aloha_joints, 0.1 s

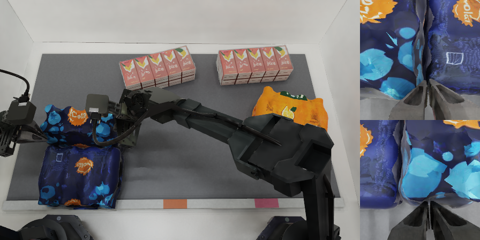R joints 48 30 0 28 40 -59, 303 161 145, 1 50 -86, 100 1 2, 0. L joints 32 10 32 -27 70 137, 271 363 147, -4 -53 -85, -100 2 4, 0. Camera 5 -2 852, 42 -1 -91, 0 -100 1
[0.564, 0.168, 0.565, -0.474, 1.229, 2.387, 0.00, 0.845, 0.529, -0.007, 0.480, 0.693, -1.031, 0.00]

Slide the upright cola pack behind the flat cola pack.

[0.580, 0.168, 0.541, -0.471, 1.212, 2.375, 0.00, 0.869, 0.497, 0.030, 0.494, 0.697, -1.025, 0.00]
